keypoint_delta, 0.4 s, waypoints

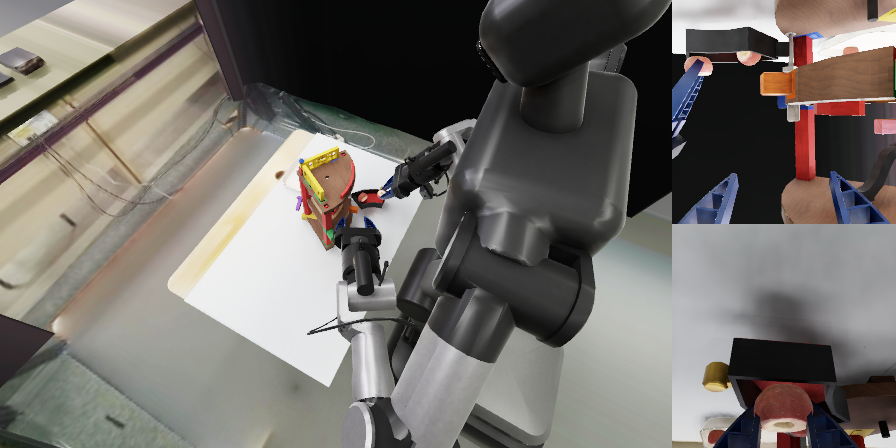R 153 837 621, -51 85 12, -23 0 -97, 24. L 51 740 458, -3 39 92, -100 -1 -3, 54. Camera 910, 0 86 51, 100 0 0

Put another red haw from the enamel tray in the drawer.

R495509502498501492501501506 L500500500495500500504500500
